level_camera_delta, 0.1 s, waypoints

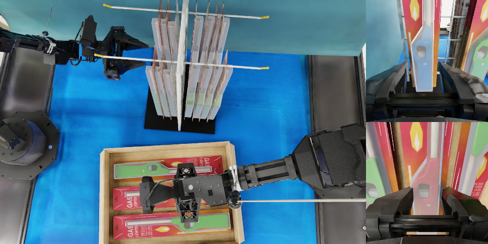R 20 876 27, 2 100 0, -6 0 100, 36. L -110 764 412, 100 -1 -7, -7 -1 -100, 49. Camera 916, 1 96 27, 100 -1 0

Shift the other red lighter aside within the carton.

R500500500500498500514 L500500500500500501501
